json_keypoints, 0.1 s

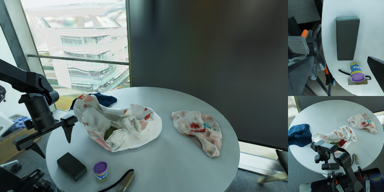R 296 151 116, -8 -27 -96, 98 -19 -2, 84. Camera 89 -294 513, 81 37 -45, 42 -91 0
{"arm": {"points": [304.9, 183.3, 231.6, 245.0, 161.1, 117.6, 346.7, 140.9, 115.3]}}

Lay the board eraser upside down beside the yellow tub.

{"done": true}
